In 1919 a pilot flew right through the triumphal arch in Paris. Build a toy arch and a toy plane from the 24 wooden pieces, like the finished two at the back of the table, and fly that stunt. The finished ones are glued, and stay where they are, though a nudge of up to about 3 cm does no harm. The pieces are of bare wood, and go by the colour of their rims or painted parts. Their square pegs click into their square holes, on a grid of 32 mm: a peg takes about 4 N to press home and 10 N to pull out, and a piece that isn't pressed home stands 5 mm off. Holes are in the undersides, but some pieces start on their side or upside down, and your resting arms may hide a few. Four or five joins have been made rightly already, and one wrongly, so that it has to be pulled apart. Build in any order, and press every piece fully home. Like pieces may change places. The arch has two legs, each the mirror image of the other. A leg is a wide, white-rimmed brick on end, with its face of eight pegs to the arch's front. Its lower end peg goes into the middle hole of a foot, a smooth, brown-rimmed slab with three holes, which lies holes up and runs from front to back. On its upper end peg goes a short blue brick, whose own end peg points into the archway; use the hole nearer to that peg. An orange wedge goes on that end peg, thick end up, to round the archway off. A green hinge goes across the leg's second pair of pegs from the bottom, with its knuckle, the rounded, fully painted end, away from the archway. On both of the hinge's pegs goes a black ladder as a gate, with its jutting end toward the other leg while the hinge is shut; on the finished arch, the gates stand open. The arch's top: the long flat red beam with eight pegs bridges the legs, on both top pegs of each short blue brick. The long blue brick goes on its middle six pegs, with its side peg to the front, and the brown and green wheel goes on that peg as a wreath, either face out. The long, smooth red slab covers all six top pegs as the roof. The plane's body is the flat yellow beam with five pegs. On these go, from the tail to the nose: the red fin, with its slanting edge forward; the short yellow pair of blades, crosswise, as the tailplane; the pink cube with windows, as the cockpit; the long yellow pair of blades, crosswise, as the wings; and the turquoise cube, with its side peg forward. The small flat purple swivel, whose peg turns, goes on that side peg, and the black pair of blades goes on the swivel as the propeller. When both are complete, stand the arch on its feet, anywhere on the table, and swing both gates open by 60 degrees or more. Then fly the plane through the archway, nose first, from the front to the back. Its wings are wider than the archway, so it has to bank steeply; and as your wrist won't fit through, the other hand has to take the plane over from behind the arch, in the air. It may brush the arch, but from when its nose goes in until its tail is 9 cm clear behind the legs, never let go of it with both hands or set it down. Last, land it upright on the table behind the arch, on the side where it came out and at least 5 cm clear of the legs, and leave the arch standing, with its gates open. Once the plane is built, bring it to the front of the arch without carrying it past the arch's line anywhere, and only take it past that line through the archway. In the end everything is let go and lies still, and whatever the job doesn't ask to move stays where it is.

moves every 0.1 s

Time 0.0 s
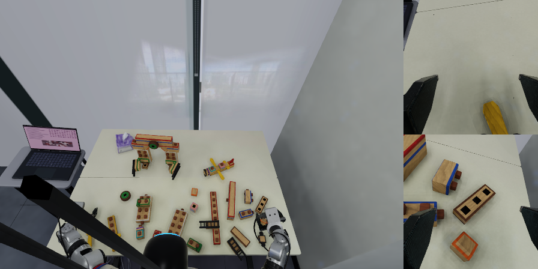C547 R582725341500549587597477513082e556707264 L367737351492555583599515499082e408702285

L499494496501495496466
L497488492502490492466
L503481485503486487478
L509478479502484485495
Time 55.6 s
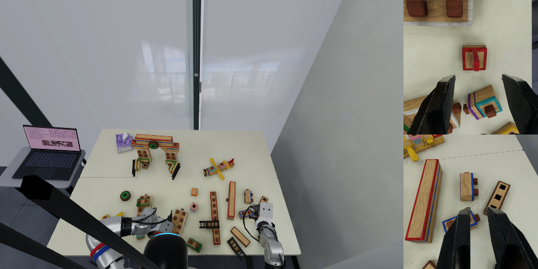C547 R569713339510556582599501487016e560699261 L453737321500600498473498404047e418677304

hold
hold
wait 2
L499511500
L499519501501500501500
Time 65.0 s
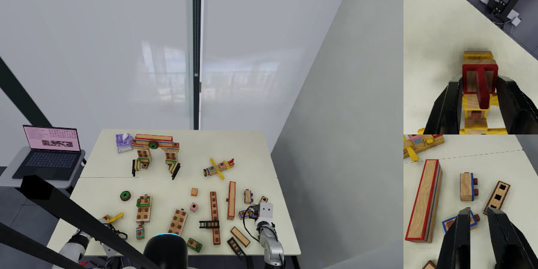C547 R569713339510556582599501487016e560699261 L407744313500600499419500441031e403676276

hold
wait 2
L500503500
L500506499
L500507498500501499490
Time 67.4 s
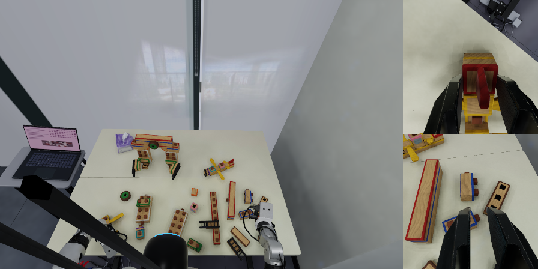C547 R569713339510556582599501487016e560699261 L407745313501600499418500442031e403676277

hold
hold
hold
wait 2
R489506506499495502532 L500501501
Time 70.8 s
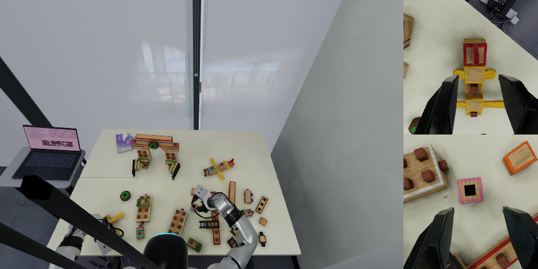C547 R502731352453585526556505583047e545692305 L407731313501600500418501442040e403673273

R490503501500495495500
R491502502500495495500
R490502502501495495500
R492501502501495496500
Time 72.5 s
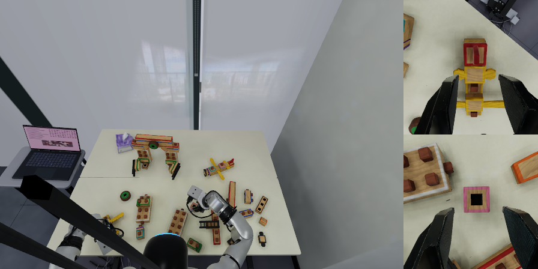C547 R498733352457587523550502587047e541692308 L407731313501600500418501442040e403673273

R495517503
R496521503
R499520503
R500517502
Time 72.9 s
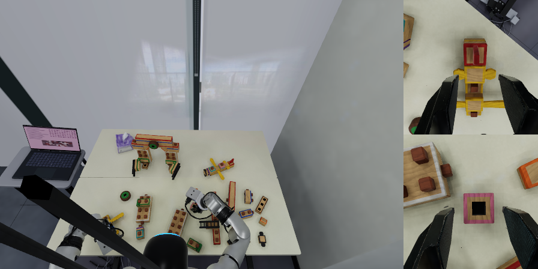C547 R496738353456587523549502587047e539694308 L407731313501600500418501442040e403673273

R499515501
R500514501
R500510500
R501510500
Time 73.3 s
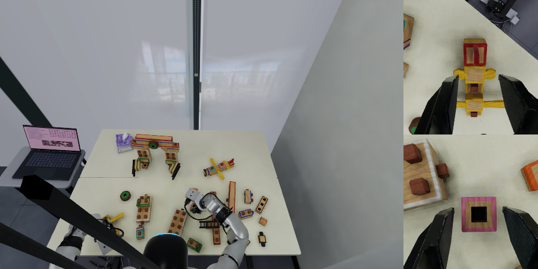C547 R496741354457587523549501587047e538696308 L407731313501600500418501442040e403673273

R501510499
R500512500
R500510499
R500507499499500499460
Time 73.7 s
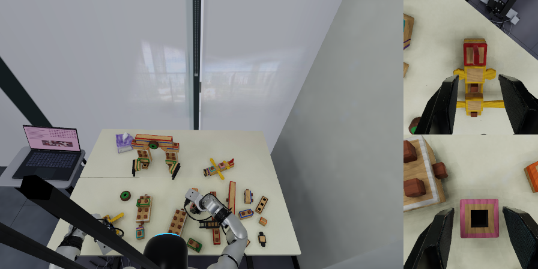C547 R495743354457587523549501587047e537697308 L407731313501600500418501442040e403673273

R501505498499500499460
R502504498499500499466
R502504498499500499470
R501504498499500499470
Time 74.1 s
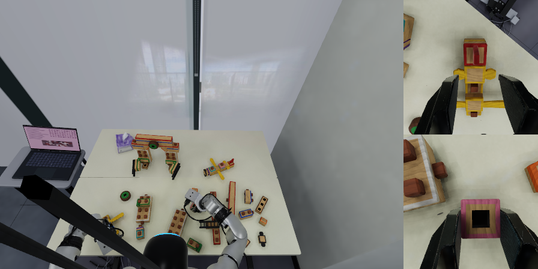C547 R495744354457587523549501587031e537697308 L407731313501600500418501442040e403673273

R501503499499500499470
R501503499
R501503498
R501503498
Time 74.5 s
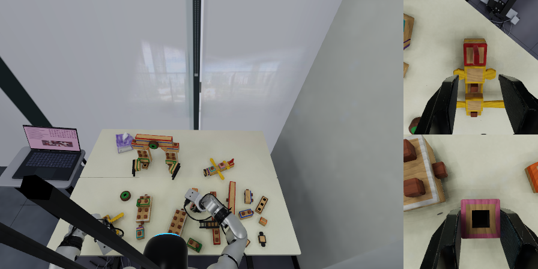C547 R495744354457587523549501587031e537697308 L407731313501600500418501442040e403673273

R501503498
R501503499
R501503499
R501503499
R500502498
R500502498
R500502498
R501503499
R501503499
R501503499
R500502498
R500496498 L510494500501501494509
R500490498 L521488501501503487509
R500481498 L531486501502504481506
R498471499500500502490 L535488502502505478500
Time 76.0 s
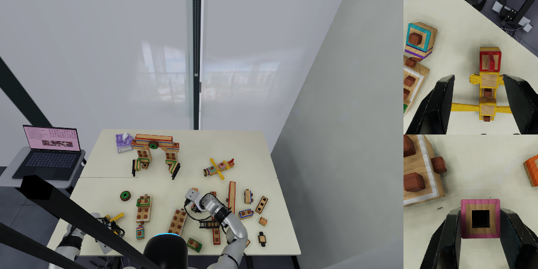C547 R496742354460589522550501587031e537696309 L414728313515599501418513445049e403673273

R487462497500499509490 L535491502502505478500
R478459494498498514490 L533492501502504479500
R478465493498498513490 L525494501501502484500
R476465492497498516490 L526493501501502483500
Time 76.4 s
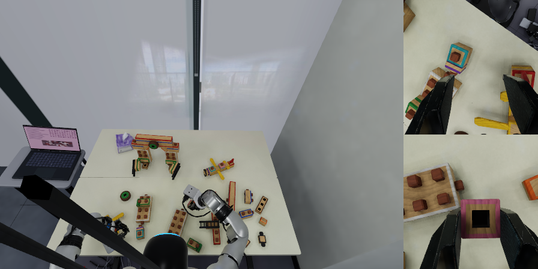C547 R492732352450584520549509587031e538693309 L425725314536593502420532449049e403674274

R471465489496497519490 L529492501501502480500
R476471492497498516490 L522494501501501485500
R477472490497497517490 L523493501501501484500
R477471489496497520490 L526492502501500481500
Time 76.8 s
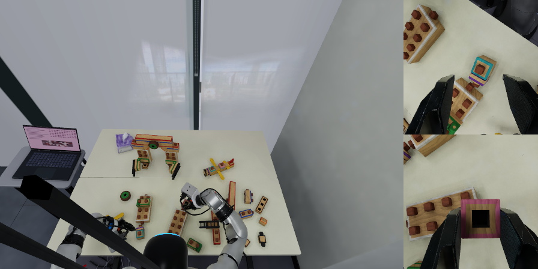C547 R484724349436575515546521586031e537694309 L433723315554584502427548451049e403675275

R474466487495497524490 L531489502500500476500
R475464488495497525490 L530488504500499476500
R479464489496497525490 L528486505500498476500
R482465490496498525490 L526486505500497476500
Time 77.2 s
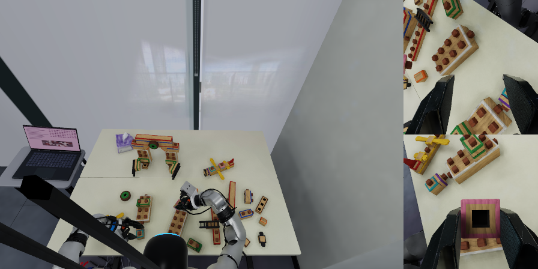C547 R477716346418557509537539585031e537697308 L443719316575567503444566450049e403677278

R485466492496498525490 L524486506500495476500
R488466493496499525490 L523485507499495476500
R493467496496499525490 L521484509499494476500
R496469497496500525490 L519484511499493476500
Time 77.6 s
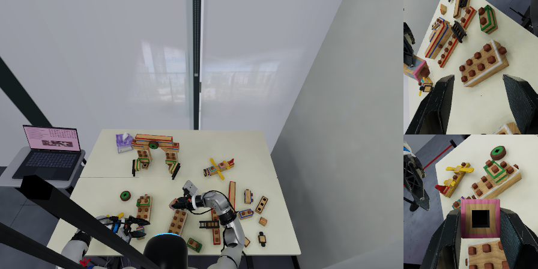C547 R473708344406534506525553581031e537702306 L451715318590544507467577446049e403680280

R500472499496501525490 L516485513499492477500
R502475500496502525490 L515486514499492478500
R506486503497503525490 L514486515498491478500
R508496504498504525490 L513487516497490478500
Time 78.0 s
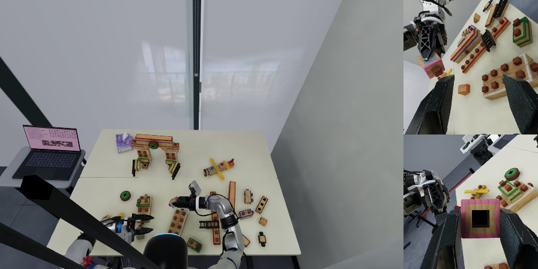C547 R474705344401509509513564576031e537708303 L457711323597519515493581442049e403685282

R506498504500503517490 L511489519496488479500
R503494503502501508490 L511490521496488479500
R501491501503500503490 L513492524496487480500
R500492499502499502490 L515493526496487480500
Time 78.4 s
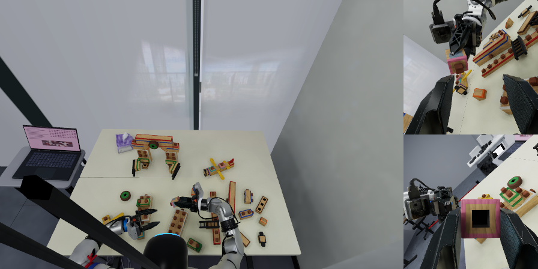C547 R476706345401500512509566575031e537711300 L461709330596497529521576439049e404691284

R500492499502499502490 L510495519497491487500
R500492498502499502490 L511495514498494492500
R500493498 L511495512498496495500
R499494498 L514495511498497495500
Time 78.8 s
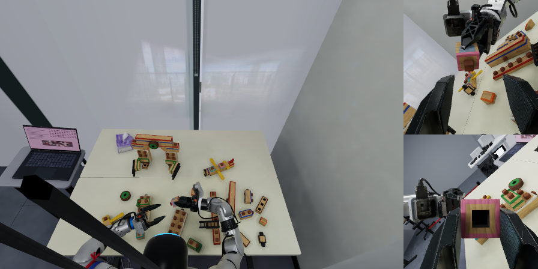C547 R476705345401499511508565576031e537711300 L465708335592489536533572438049e406694286

R500496499 L512495510499497495500
R500498500 L510495508500498496500
L509495507500498497500
L508495506500499497500
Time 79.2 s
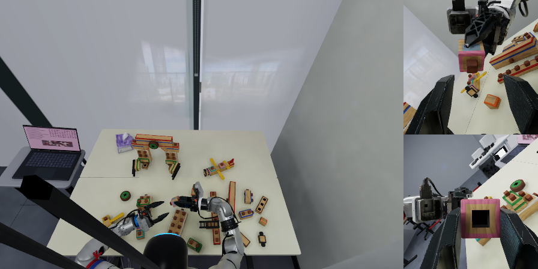C547 R475704345401498511507565576031e537711300 L468707338591486539537570439049e407696288

L508495505500499497500
L508495505500499497500
L506496505500498498500
L505496502
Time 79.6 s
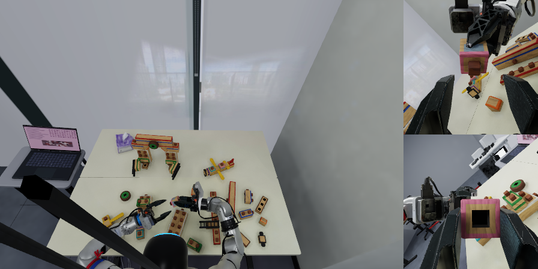C547 R475704345401498511507565576031e537711300 L470707340590485541540569439049e408697289

L503496500
L502496499
L502496499
L502496499
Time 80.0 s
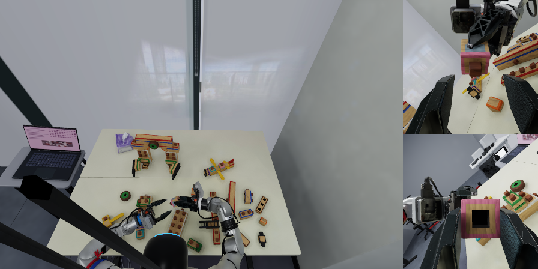C547 R475704345401498511507565576031e537711300 L471707340590484541540568439049e408697289

L502497499
L501498499
hold
hold
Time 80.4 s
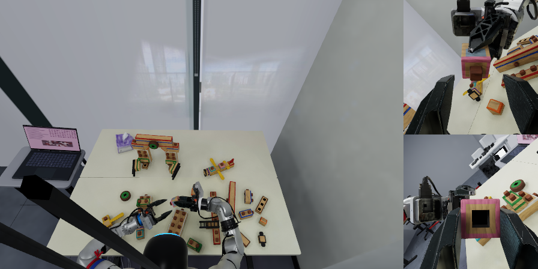C547 R475704345401498511507565576031e537711300 L471706340590483541541568439049e408697289

hold
hold
L506497504
L512495506500499500500
L514495507
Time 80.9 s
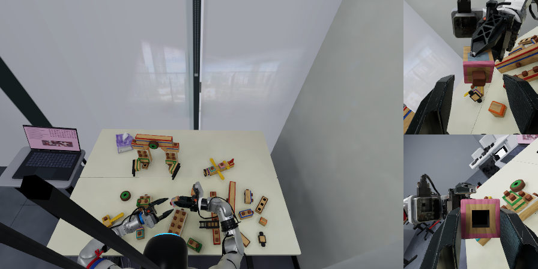C547 R475704345401498511507565576031e537711300 L473705341590484541540569440049e409697290

L513497506
L511497506
L509497505
L508497504
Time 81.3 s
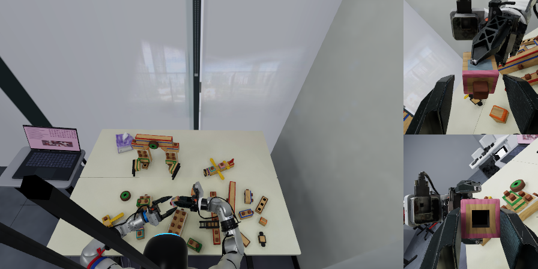C547 R475704345401498511507565576031e537711300 L477704343589484542540569440049e410697292

L508498504
L508498504
L507498504
L504498503500499499460
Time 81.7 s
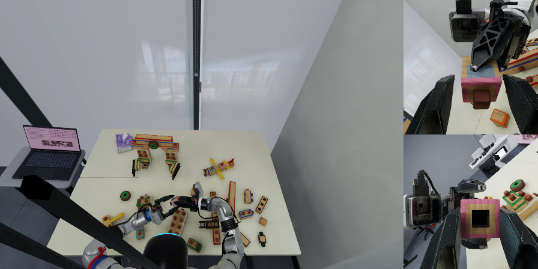C547 R475704345401498511507565576031e537711300 L479704344589484542541569440043e411698293

L502498502500499499460
L501498500500500499464
L501498500500500499470
L501498500500500499470
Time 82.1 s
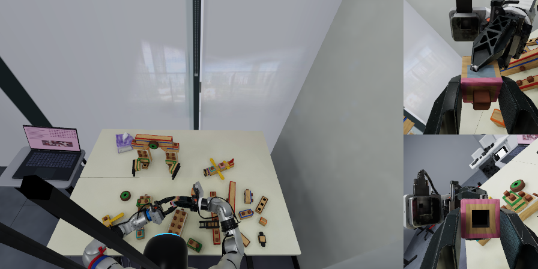C547 R476704345401498511507565576031e537710300 L480704344589484542541569440031e411698293

L501499500500500499470
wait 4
R499500500500500500520
R499500500500500500520
R499500499500500500517
hold
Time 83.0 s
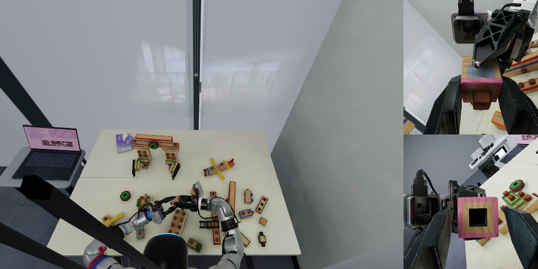C547 R475704345401498511507564576049e537710300 L480703344589482542542568440031e411698294

hold
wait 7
R505500500
R510500499
R517500498
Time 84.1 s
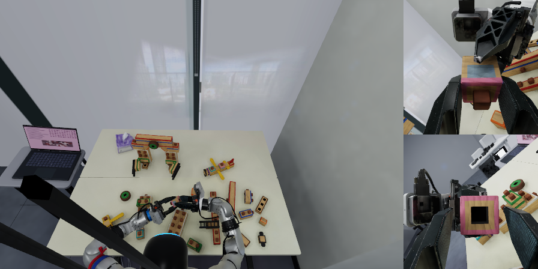C547 R477705345401498511507565576049e538710300 L480704344589483542542568440031e411698293

R521500498
R515499499
R513499499
R513500500
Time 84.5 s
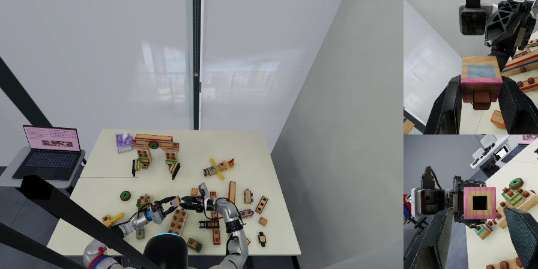C547 R482704344401497510506564576049e540709298 L480704344589483542542568440031e411698293

R514501500
R512501501
R511501501
R512501501
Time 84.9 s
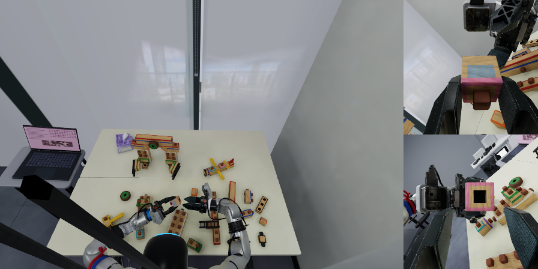C547 R485704343401497510506565576049e542709297 L480704344589483542542568440031e411698293

R512502501
R510502502
R507502502
R505502503
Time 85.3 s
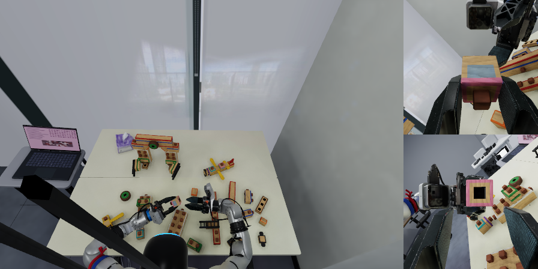C547 R487704343401497510505565576049e543708297 L480704344589483542542568440031e411698293

R504502503
R504502503
R503502502
R503501502
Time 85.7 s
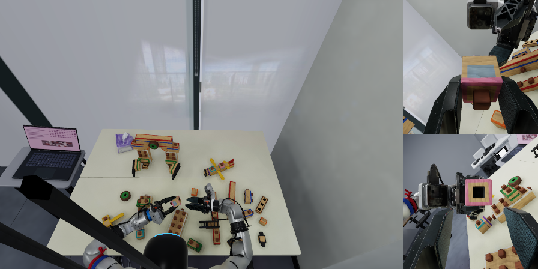C547 R488704343401497510506565576049e544708297 L480704344589483542542568440031e411698293

R502501502
R501501501
hold
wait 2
R500494500 L497499497502502505490
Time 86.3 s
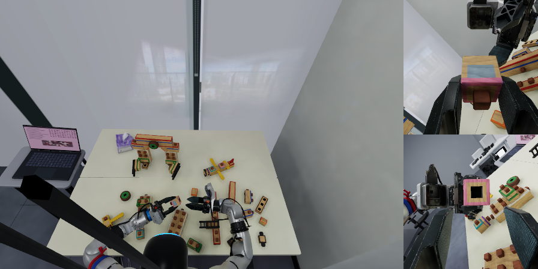C547 R488704343401498511507565576049e544708297 L480704344589483542542568440031e411698293

R501488500 L494498493505504511490
R500489499 L490501490507506516490
R498490498 L490506487508507519490
R498495499 L487511487507507520490
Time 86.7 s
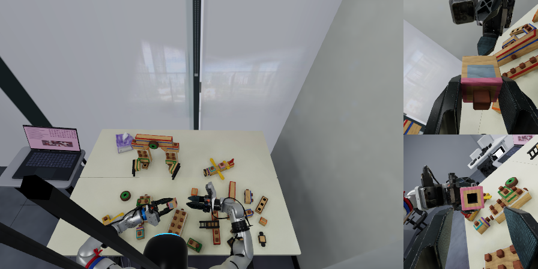C547 R489703344401499512508565576049e544707297 L476705342593498536523579444031e408693291

R498495499 L486514488507506521490
R498496498 L484516489506506521490
R498497498 L482517491505505522490
R498497499 L480518492504504522490
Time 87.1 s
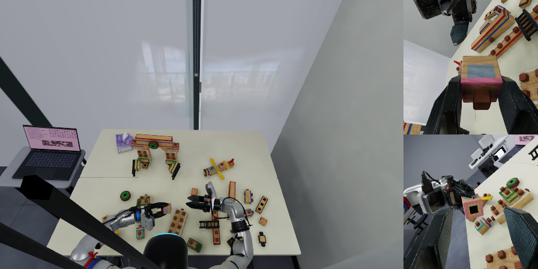C547 R489702344401498512508565576049e544707297 L470709338594517531501585448031e406688289

R499498499 L478519494504503522490
L476520494503503522490
L475520495503503522490
L472520496503502523490
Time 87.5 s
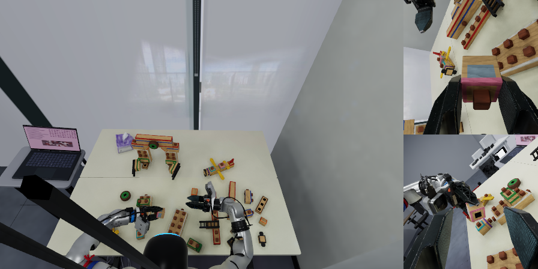C547 R488701344401498511507564576049e544707297 L461717335586543528473584452031e405684285

L470520496502501523490
L467519497501500523490
L466519497501500523490
L465518497500500523490
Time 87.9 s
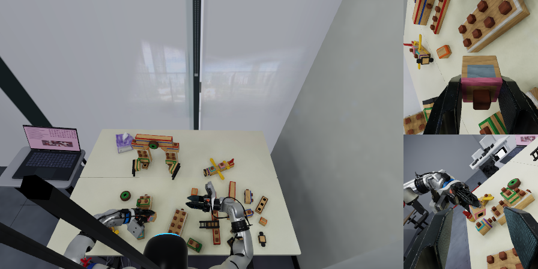C547 R488701344401498511507564576049e544707297 L450723334571564528451574454031e404681283

L463517497500499523490
L461515497499498523490
L460514497499498523490
L459513497499498523490
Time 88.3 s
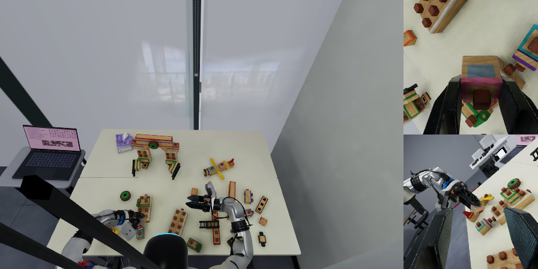C547 R488701344401498511507564576049e544707297 L437728332551581527433558453031e403679280

L457512496499497524490
L455510496498497524490
L455509496498496523490
L456507495497496523490
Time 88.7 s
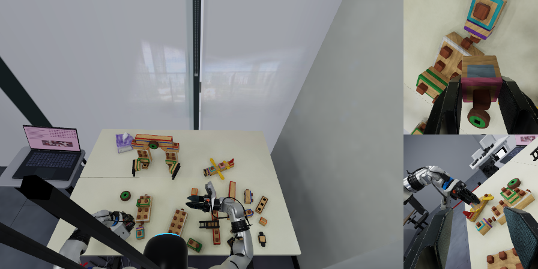C547 R488701344401498511507564576049e544707297 L425732331530592527422540451031e403677278

L453506494497495523490
L455506494497495522490
L459506495498495520490
L466505495498496516490
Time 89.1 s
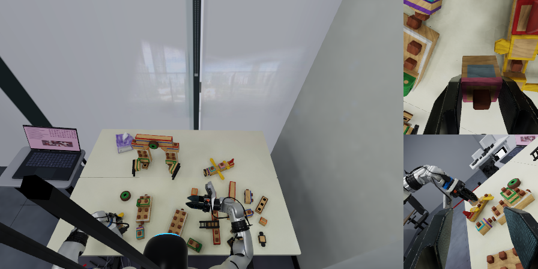C547 R488701344401498511507565576049e544707297 L410733329503597524417516447031e403676277

L472507496498496513490
L478508496498497510490
L480509497499497509490
L484508497499497507490
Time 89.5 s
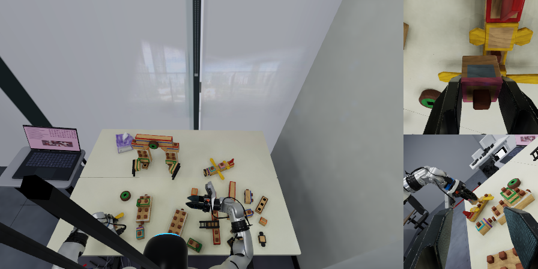C547 R488701344401498511507565576049e544707297 L403735328492597523417506445031e403676277

L486508497499498506490
L488507497499498505490
L489507497499498505490
L489507497498498505490
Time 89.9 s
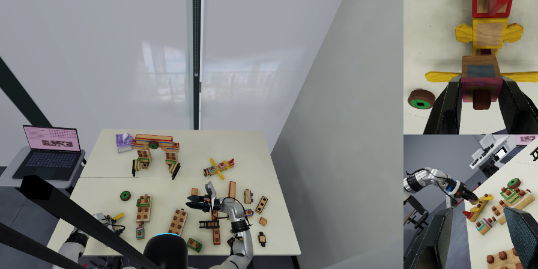C547 R488701344401498511507565576049e544707297 L400737328487597523418502443031e403676277

L491506497498499504490
L492505497499499503490
L494504497
L495503497
